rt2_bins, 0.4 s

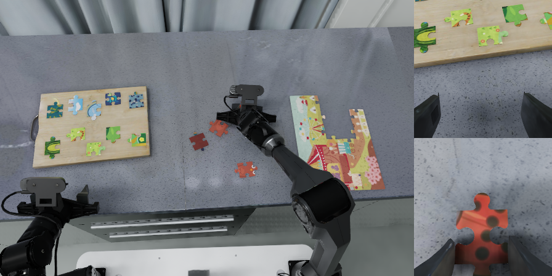R 463 -150 13, 60 -4 -80, -7 -100 0, 39. L 207 306 106, 73 1 -69, -2 -100 -3, 69. Camera -1 4 859, 41 -4 -91, -3 -100 3

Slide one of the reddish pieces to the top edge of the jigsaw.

0 141 90 131 131 146 102 170 128 127 128 127 128 129 83
